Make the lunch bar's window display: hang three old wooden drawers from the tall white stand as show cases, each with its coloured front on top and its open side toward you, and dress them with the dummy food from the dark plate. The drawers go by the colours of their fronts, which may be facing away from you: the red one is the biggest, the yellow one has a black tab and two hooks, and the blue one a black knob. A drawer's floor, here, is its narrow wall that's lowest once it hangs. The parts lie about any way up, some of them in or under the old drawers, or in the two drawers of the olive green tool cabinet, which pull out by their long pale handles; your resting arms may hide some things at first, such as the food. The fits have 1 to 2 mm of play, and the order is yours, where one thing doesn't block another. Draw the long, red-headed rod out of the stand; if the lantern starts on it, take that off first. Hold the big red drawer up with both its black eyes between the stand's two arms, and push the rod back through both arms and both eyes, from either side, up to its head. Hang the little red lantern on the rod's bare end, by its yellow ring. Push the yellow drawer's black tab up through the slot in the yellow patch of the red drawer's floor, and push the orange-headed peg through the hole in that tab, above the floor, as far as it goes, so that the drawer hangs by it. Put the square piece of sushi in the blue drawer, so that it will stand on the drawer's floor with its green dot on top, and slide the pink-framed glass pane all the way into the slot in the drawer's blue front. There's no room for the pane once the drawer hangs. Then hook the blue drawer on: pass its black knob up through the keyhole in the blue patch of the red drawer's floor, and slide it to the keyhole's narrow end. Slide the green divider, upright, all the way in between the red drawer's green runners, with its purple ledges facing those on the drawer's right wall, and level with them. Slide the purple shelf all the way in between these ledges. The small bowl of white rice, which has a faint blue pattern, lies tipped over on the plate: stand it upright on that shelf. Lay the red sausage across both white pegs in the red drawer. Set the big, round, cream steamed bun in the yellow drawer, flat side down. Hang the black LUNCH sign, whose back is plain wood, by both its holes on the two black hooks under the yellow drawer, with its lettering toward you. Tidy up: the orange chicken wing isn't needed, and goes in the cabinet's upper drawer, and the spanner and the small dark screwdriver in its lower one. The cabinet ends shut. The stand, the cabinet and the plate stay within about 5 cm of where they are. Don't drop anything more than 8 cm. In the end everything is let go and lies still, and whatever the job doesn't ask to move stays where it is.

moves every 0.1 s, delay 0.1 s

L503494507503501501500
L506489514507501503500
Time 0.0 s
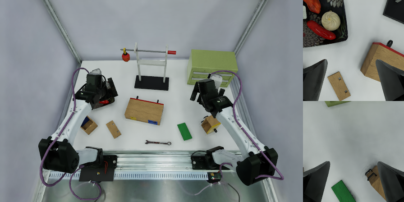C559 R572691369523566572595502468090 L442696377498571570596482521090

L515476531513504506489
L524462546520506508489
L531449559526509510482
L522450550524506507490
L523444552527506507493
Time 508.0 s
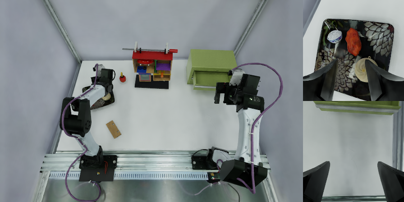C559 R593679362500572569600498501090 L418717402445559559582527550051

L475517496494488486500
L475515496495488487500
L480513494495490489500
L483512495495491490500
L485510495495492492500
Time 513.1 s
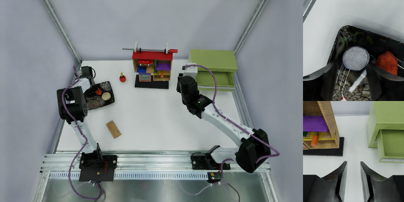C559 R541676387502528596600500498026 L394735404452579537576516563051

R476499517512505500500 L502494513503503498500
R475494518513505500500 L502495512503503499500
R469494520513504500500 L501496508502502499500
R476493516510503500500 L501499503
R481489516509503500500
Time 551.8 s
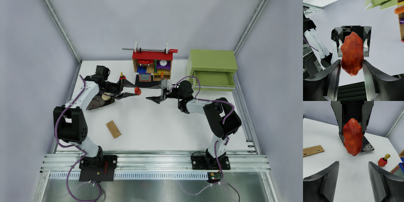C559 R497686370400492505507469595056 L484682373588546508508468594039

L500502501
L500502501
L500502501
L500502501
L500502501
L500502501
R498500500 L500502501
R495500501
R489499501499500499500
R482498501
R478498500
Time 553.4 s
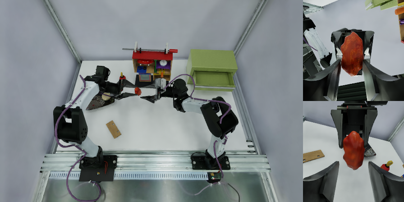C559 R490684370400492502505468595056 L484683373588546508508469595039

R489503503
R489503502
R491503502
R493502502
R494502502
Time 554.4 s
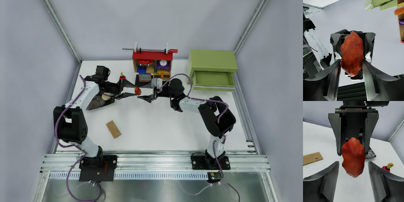C559 R486684370400492503506468595056 L484683373588547508508468594039

R497502501499501499495
R497502501499501499493
R498502501499501499493
R500501501500500500493
R500501500500500500493
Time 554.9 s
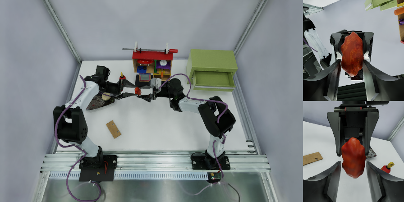C559 R485685370400493504506469595047 L484683373588547508508468594039

R501500500500500500493
R501498500500500500493
R501498500501500500493
R501498500501500500495
R501498500501500500495
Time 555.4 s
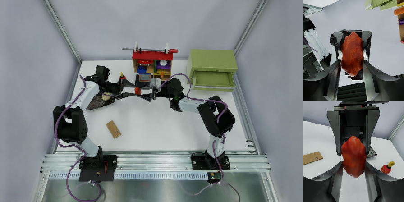C559 R485685370400494504506469595040 L484683373588547508508468594039

R501498500500500500506
hold
R501498500
R501498500
hold
R501498500
R501498499
R500498499
R500498499
R500498499
R500498499
R500498499
hold
R501498500 L500500500500500500514
L500500500500500500514
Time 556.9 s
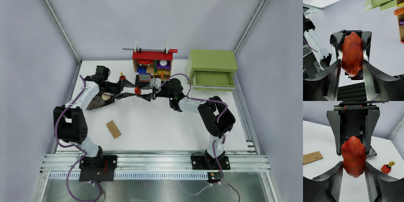C559 R485686370400494505506470595040 L484683373588547509508468594040

R500498500 L500500500500500500512
R500497499
R500497499
R500497500
R500497499
R500497499
R500497499
R500498500
hold
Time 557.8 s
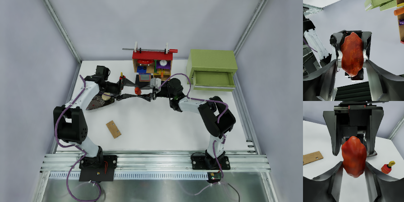C559 R485685370400494505506470595040 L484683373588547509508468594053

hold
hold
hold
hold
R506504503497502499500 L496499498
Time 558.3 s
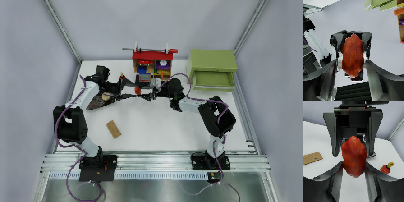C559 R485685370400494504506469595040 L484683373588547508508468594053

R511506506495505497500 L492498497499501500500
R524508509490511495500 L484493495
R536511512485516492500 L477488493
R548513516481521490500 L468482498504501500500
R551517518478523489500 L463477502508502500500
R536524512480517490500 L473479502508503499500
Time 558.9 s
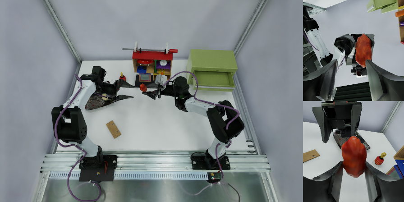C559 R494680373402497517518474595040 L477682371587549507509470595053

R535532510478516489500 L479488501514506500500
R538537510476517489500 L484496500519508501500
R533536507478514490500 L487496501517507500500
R539529507478516491500 L484497505521507501505
R540526506478517491500 L482497507524508502505
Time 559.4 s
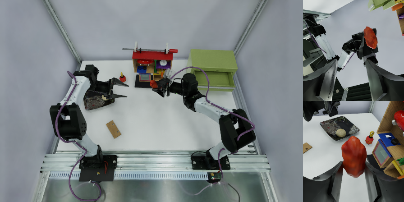C559 R507681378407509536534486593040 L471681372586550509515458589053

R532527504480514492500 L485496507521506502500
R537525506480516491500 L483497508523507502500
R539523507479517491500 L482499507525508503500
R532521505482513493500 L485498507521506503500
R537513508483515493500 L483499508523507503505
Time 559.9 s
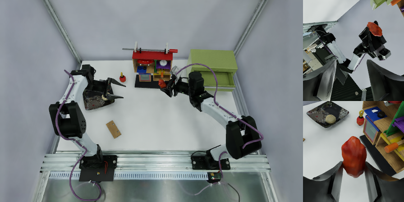C559 R519684381416524549550497587040 L466683372586550512524440577057

R539511508482517493500 L482500508526508504505
R530510505485513494500 L484499508522506503500
R535510506484515494500 L482500509524506504500
R538512505482516493500 L481501509526507504500
R531512504484513494500 L484500509522506504500
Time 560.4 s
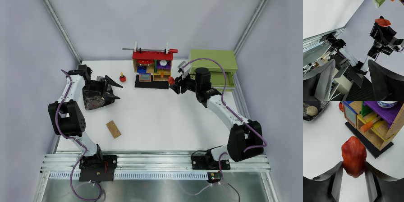C559 R531685385428537559565504576040 L462685373585550516532427560062

R537510506483516494500 L482501510524507504500
R539514505482517493500 L481502510526508504500
R531514503484514494500 L483500510523506504500
R536515506483515494500 L481500511525507504506
R538520506480517493500 L481500511528508504506
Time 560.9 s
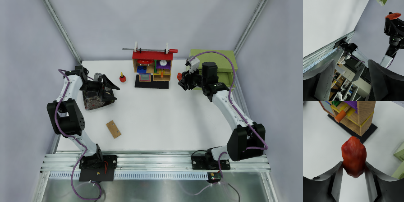C559 R543682389443548567578506562040 L457688373584551520540418542062

R531522505482514495500 L484498511524507503505
R536523507481516494500 L482499511526507503500
R538525505479517494500 L481499512528508503500
R531521505482514495500 L484496511524506502500
R536522507482516495500 L482498512526507502505
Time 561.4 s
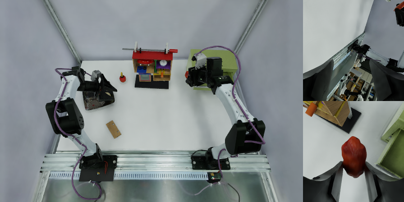C559 R555683394458561568588508547040 L452691374583550523547414519067

R538524506480517494500 L482498512527508503505
R531522505483514495500 L484497512524506502500
R536524507482516495500 L483497512526507502500
R538528505480517494500 L482497512528507502500
R531524505482514496500 L484496511524506502500
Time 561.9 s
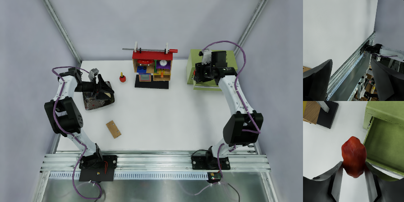C559 R567685399474572565595507530040 L447693375583548527551414496072

R536525507482516495500 L483498512525507502500
R538529504480517494500 L482499511527508503500
R532525503483515495500 L484497511524507502500
R535526506482516495500 L481497512527507502500
R537528505481517495500 L481496511529508503500
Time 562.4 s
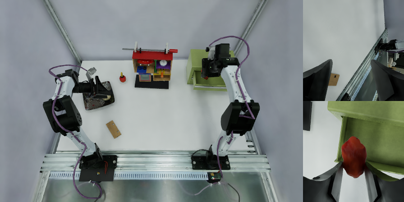C559 R579688406490581558599503512040 L442696376584545531553420472072

R533523508484515496500 L479497511532509503500
R528523507486513497500 L477498511533510504500
R516522497488508498500 L477498511533510504500
R507517494490505499500 L478498511533510504500
R503515492492503500500 L478500511534510504500
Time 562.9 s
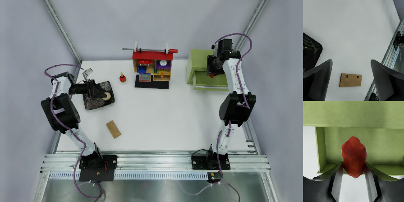C559 R588691411501586551600499498040 L435700378585541534553436444072

R502514493493503500500 L478503513534509504500
R502514495493503500500 L476510516534508505500
R502514495494502500500 L476516519534508505500
R501514496494502501500 L475522523533506506500
R501511496496501501500 L475525525532505506500
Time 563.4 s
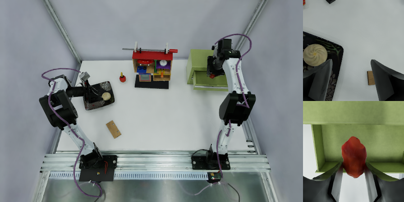C559 R589693410503588548600499497040 L428708381587535536548461421072

R500507497 L478520523528503506500
R500503498 L479518523526502506500
R500502499 L481514521523501505500
R501502499 L483513519520501504500
R500502499 L484511517517500502500
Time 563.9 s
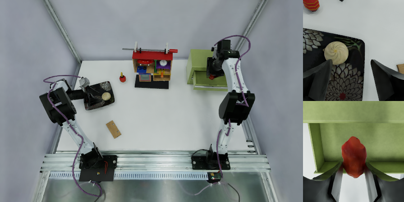C559 R589695410503589546600499496040 L423719386586532538544486412072

R500502499 L485508515515499502500
L486503514513499501500
L488498513511498501500
L489499511509498499500
L489499510508498499500
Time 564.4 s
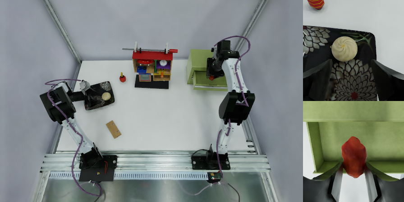C559 R589695409503589545600499496040 L420724388586531540543497410072

R500498501 L489501509507498498500
R500498501 L489502509506497498500
R500498501 L489497510506497499500
R500498501 L490494510506497499500
R500497501 L491492508505497498500
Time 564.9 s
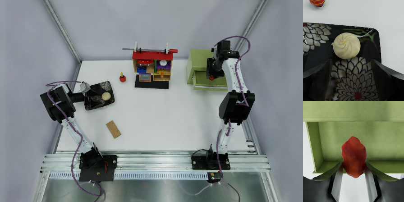C559 R589696409503590544600499496040 L419727389586531540542499409072

R500498501 L492492508504497498500
R500498501 L492492507504497498500
R500498501 L492492507504497498500
R500498500 L493493506504498498500
L495494505503499499500
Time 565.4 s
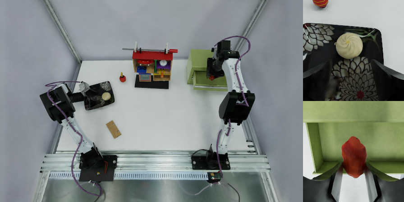C559 R589696410503589545600499496040 L418727390586529542544501410072

L499497502
L502499499
L503500497
L502500498
L502500498
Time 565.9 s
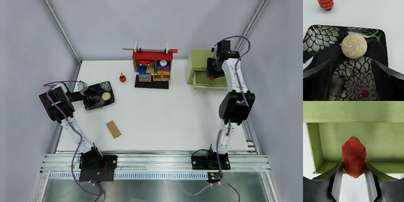C559 R589695410503589545600499496040 L417725391586527544545504411072

hold
hold
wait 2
R499502503 L503502502
R498505505502500499500 L506504504
R498516508 L509508507500502501500
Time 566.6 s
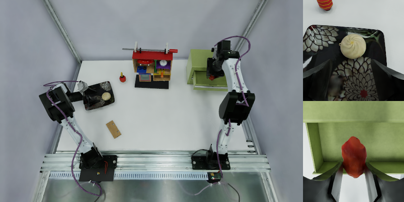C559 R589696410503589545600499496040 L417725391586527544545503411072

R498527510 L513511509
R500531510 L519515511500503500500
R500530511 L521518512500503500500
R500525510 L521518510
R499520510502500500500 L520517508
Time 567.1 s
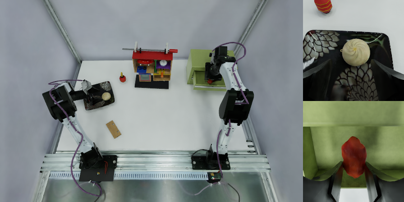C559 R589706410503590544600499496040 L421728395587528541542505409072

R500515510 L517513506
R500513509 L515509507500500499500
R499515506 L512503507
R498515503 L510501506
R498512503 L509500502
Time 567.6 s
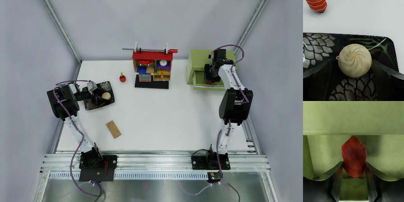C559 R590710412503589546600499496040 L427733396587529540541503409072

R498510502 L508500500
R498508502498500500515 L506497501
R498508502498500500515 L505495501
R498508502498500500512 L504494501
R499508502 L504494501
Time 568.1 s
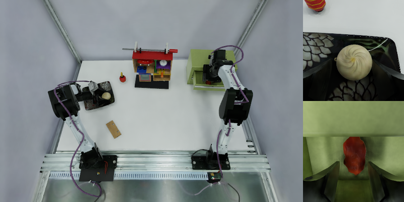C559 R590711412503588547600499496054 L428735397587529540542502409072

R499508501 L505494500
R499508501 L504494501
R499507501 L503494501
R499504501 L501494501501500501495
R499501501 L499495501501500501495
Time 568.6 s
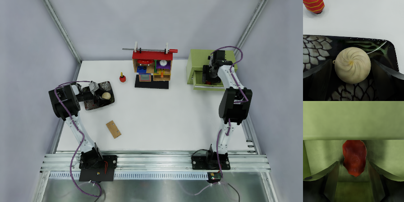C559 R590713412503589545600499496054 L429734397587528540541502409072

R499498502 L499497500500500500492
R499498501 L499499500500500500492
R499498501 L499501500499500500492
R500498501 L499501500499500500492
R500498501 L499501500499500500492
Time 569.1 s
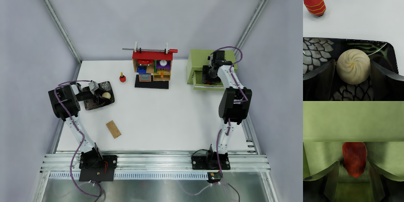C559 R590714412503589545600499495054 L429733397587528540541503409060

R499498501 L499501500499500500492
R499498501 L499501500500500500492
L499500500500500500492
L499500501500500500495
L498501501500500500495
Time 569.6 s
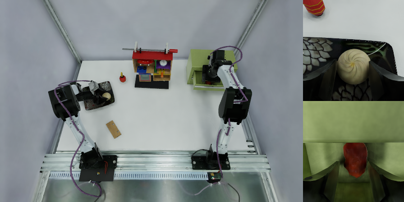C559 R589713413503589545600499495054 L429733396587528540541502409055

L498500502501500500506
L498501502
L499502501
L500502501
L500502501
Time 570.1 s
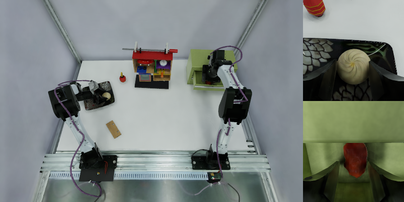C559 R589713413503589545600499495054 L429732397587528540541502409055

L500502501
R501498498 L500502501
R500495497499500500500 L500502501
R501484497500500500500 L500502501
R502474497503500500500 L500502500
R502462497507500500500 L500502500
R501454494511500499500
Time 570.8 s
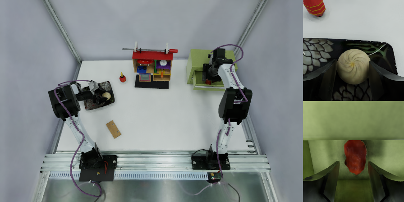C559 R589710413503589546600499495054 L429733397587528540541503409055

R501454494512500499500
R502447489518500499495
R502451482521500499495
R503464471525500498492
R503471467530499498492
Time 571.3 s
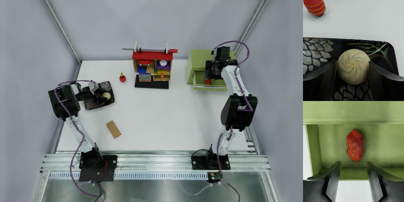C559 R589698408504582557600499495049 L429733397587528540541503409055

R504478471534499498492
R505479478537499498492
R506487488535499498492
R504496493532498497492
R503508497527498498493 L500498499
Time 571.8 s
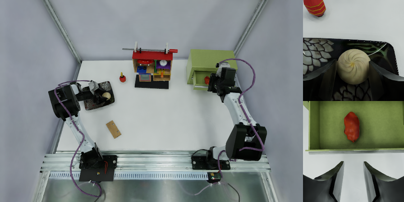C559 R590697392506562578600499493036 L429733397587527540541503409055

R503515498523498498500 L501496498498500500500
R503513499518498498500 L501489498
R502507500514498498500 L501482498
R502494503512498498500 L501473498
R501488504511498498500 L501466499
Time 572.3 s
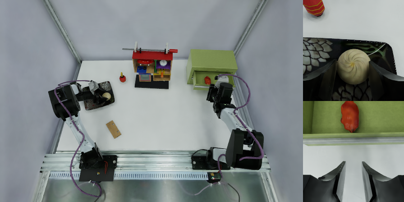C559 R590708388506551586600499493031 L429733396588527540541501409055

R501488503508498499500 L501466500
R501492500507498499500 L502463500
R501494499505498499500 L503465500
R501495498505498499500 L504468500
R501495499504499499500 L504470500
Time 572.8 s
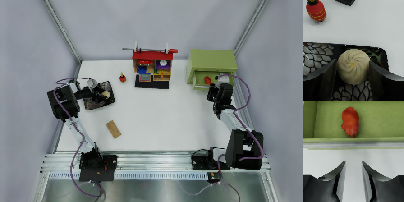C559 R590707389506546588600499494031 L429727396588527540541500409055

R500496500503499499500 L505472500
R500498501 L505474500
L505474500
R500502499 L505473500503501502500
R500502499 L505474500503501502500
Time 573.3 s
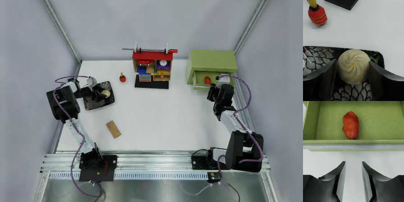C559 R590705389505543590600499495031 L430724396588527540542499409055

R501502499 L504476500503501502500
R501502499 L503478501503501502500
R500502499 L503480501503500502500
R500502499 L502480501503500502500
R500502499 L503481501503500502500
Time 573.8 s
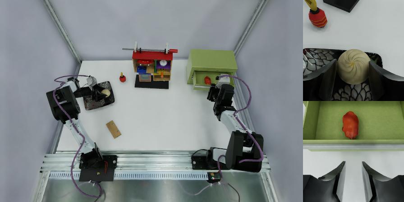C559 R590705389505543590600499495031 L431722396588527540542499409055

R500502499 L502484501503501502500
R500502499 L501491500
R500502499
R500502499 L500503499
L500504499
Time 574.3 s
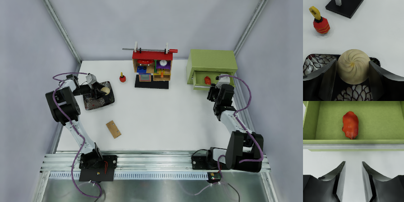C559 R590705389505543590600499495031 L431716396587527540541502409055

L499503500
L499503500
L499503500
L499503500
L499503501
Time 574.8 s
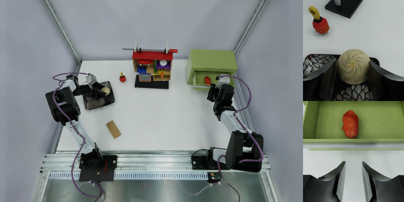C559 R590705389505543590600499495031 L431716396588527540541502409055

L499503501
L499503501
L499503500
L499504500
L499504500
R500499502 L504502503500496500500
R499499505 L508500506501493500500
R500499509 L522496501502488499500
R501499513 L534485499505486499500
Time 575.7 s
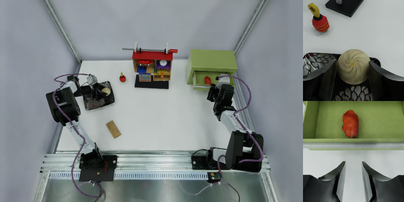C559 R590706389505544590600499495031 L433719396587527542544499410055

R502497515 L534476502509485500500
R502491520 L535471509512481500500
R502484524505500499500 L536472510512477498500
R502482526506500499500 L536472510512476497500
R502482530506500499500 L538468511513474496500
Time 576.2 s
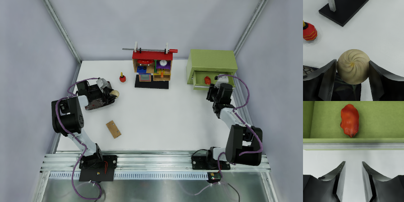C559 R591710391505548587600499495030 L449718391581526553554500416055

R502482533506500499500 L536463512515472495500
R502481534506500499500 L529463513515472495500
R502481537507500499500 L526464512514470494500
R501481539506500499500 L525466512513469493500
R501480540507500499500 L521469510513470493500
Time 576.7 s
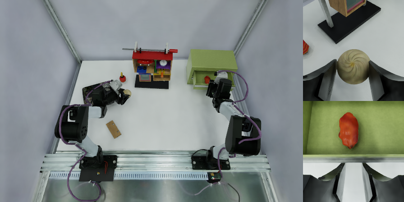C559 R592711398505549587600499495030 L468713391569521570570505429055

R501478543508500499500 L521469510513469492500
R501478544508501498500 L519469511513467492500
R500478541508501498500 L513470511513469492500
R500478540508501498500 L514473512512468491500
R500479538507500499500 L514475516512465490500
